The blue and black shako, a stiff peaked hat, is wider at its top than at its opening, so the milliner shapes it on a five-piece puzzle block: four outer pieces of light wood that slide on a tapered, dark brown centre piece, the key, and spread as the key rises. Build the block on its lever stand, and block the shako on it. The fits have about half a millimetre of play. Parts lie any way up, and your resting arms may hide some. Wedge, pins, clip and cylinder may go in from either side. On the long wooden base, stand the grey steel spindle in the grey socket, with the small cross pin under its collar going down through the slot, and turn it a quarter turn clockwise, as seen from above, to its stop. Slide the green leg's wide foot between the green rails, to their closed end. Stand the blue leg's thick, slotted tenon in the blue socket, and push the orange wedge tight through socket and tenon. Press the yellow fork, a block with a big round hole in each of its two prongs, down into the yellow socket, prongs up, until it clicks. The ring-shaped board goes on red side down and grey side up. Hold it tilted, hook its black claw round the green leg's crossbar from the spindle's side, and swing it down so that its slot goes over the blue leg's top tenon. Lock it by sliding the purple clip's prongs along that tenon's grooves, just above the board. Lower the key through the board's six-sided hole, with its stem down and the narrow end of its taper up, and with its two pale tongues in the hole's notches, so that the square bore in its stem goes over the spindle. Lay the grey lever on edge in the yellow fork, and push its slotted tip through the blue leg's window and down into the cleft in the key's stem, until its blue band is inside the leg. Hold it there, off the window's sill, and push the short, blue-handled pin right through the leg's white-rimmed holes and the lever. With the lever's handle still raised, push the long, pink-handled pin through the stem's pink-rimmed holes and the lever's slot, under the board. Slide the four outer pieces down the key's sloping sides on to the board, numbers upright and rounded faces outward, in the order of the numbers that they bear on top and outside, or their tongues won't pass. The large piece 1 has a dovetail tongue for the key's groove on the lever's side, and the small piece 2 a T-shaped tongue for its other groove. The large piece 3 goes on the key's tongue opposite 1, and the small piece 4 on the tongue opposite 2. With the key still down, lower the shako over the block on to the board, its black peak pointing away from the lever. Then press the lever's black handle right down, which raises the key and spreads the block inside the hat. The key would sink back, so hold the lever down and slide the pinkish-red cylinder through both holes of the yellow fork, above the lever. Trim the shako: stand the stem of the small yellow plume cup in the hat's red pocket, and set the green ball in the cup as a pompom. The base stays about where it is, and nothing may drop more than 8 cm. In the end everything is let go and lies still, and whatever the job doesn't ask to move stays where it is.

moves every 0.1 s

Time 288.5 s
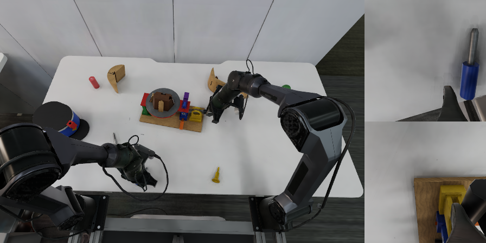C564 R531669342471595505483500402020 L462683273493599488591502459041

L501508498
L500508498
L500509498
L500507498
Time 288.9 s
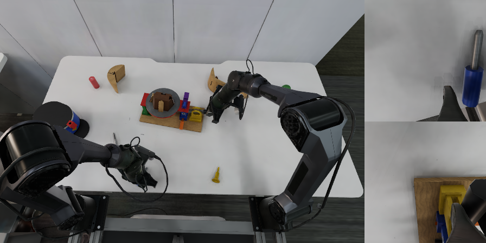C564 R531669342471595505483500402020 L462685273493599489591501459041

L500507498
L500508498
L500507498
L500504499
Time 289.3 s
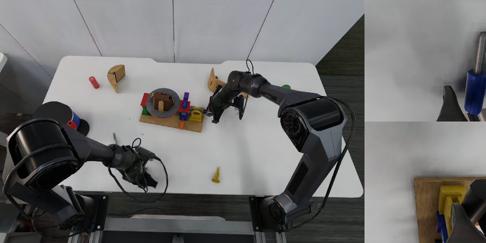C564 R531669342471595505483500402020 L462688273494599489591501459041

hold
L500501499500500500460
L500501498499500501460
L500501498499500501474
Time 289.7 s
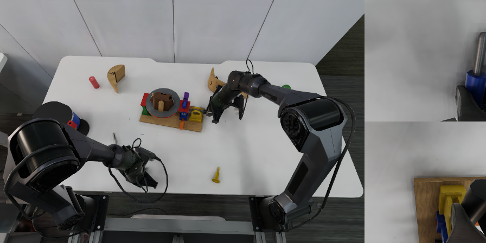C564 R531669342471595505483500402020 L462688273494599489591501459016

L500500499499500500486
L501500500500500500486
L501500500500500500486
hold
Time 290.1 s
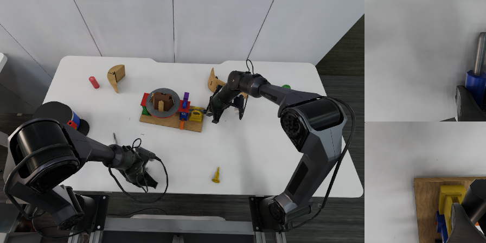C564 R531669342471595505483500402020 L462688273494599489591501459016

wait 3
L500495500
L500489500
L501478501
L503467504
L513468514501503500490
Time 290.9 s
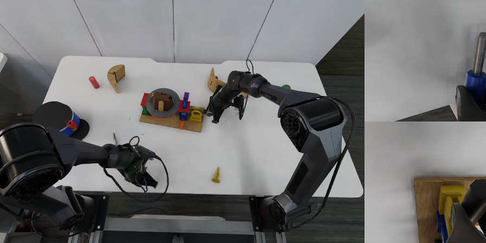C564 R531669342471595505483500402020 L463682273493599488591501459016

L520473523502506500490
L523478526502507500490
L525483528502509500490
L526488529502511501490
